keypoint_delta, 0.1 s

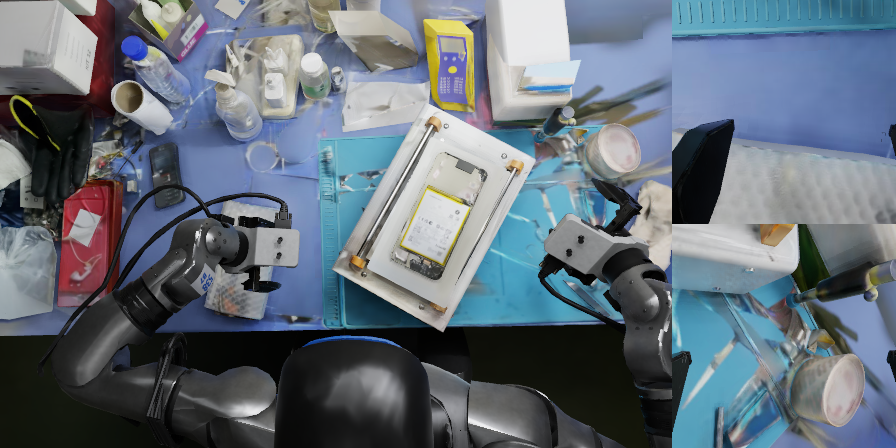R 256 692 90, -22 69 69, 46 -56 69, 82. L -151 773 31, 39 91 -11, -4 -10 -99, 69. Camera 847, -8 99 11, 100 8 0

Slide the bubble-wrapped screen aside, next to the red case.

R500500500 L503500495500502499510495508
